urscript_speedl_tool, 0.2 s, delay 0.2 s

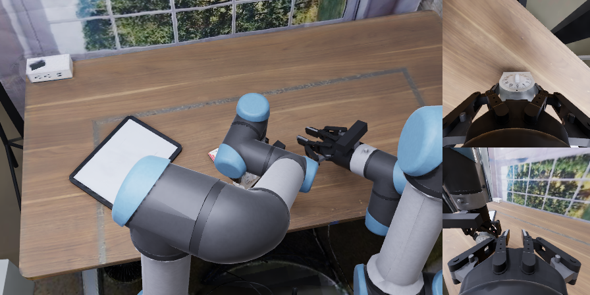R 227 1057 698, -68 36 64, 69 1 73, 30. L 73 1173 662, 0 100 -1, -67 -1 -74, 76. Camera 1238, 0 85 53, 100 0 0

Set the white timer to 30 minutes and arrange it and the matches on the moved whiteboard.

speedl(in_tool([0.025, -0.182, 0.131, 0.00, 0.00, 0.00]), a=5) # right
rq_move(165) # right
speedl(in_tool([-0.162, 0.026, -0.102, 0.01, 0.32, 0.02]), a=5) # left
rq_move(146) # left
